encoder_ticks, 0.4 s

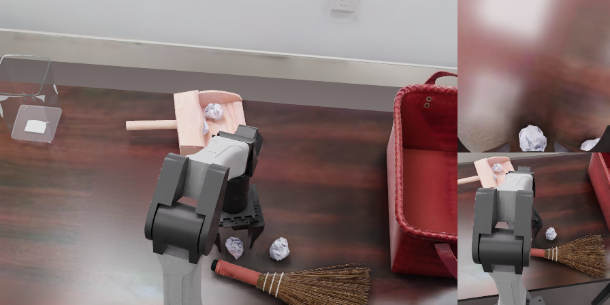R joints -29 98 63 -51 -3 -27, 228 -141 26, 8 1 -100, -4 -100 -1, 57. Camera -544 23 1196, 65 -13 -75, -19 -98 0
1716,3162,2759,1470,2018,1743,57

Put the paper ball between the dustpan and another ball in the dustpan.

1719,3179,2752,1494,2018,1746,47
